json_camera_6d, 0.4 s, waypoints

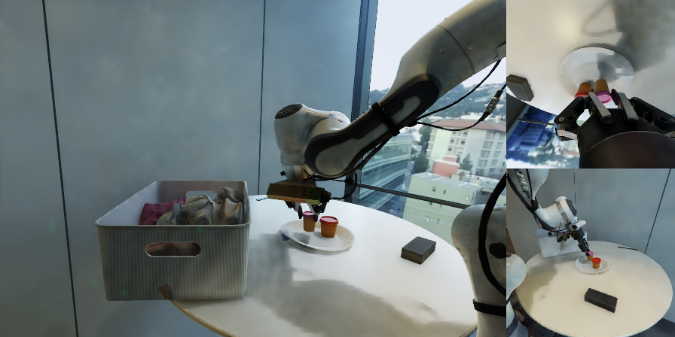R 168 145 760, 25 81 53, -86 -6 50, 44. Camera 339, 3 -99 -16
{"arm": {"position": [0.168, 0.145, 0.760], "rotation": [-0.442, 0.581, -0.683, -0.861, -0.063, 0.504], "gripper": 0.044}}

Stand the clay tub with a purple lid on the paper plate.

{"arm": {"position": [0.164, 0.163, 0.761], "rotation": [-0.468, 0.572, -0.674, -0.856, -0.102, 0.507], "gripper": 0.004}}
